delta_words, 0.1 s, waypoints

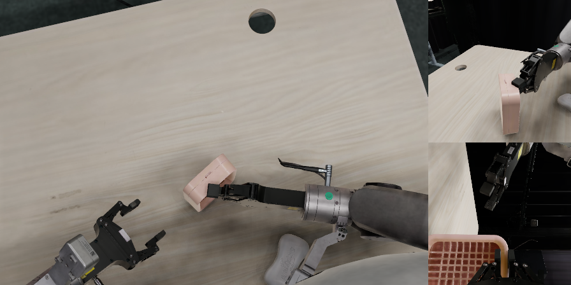R 2 974 144, -99 -1 12, 1 -100 0, 10. L -110 998 99, 69 42 59, 64 3 -77, 55. Camera 1092, 0 98 22, 100 0 0

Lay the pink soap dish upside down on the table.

R left 1 down 3 near 2 tipaway 0 close 10 L right 9 down 6 near 3 ccw 1 tipright 1 close 1
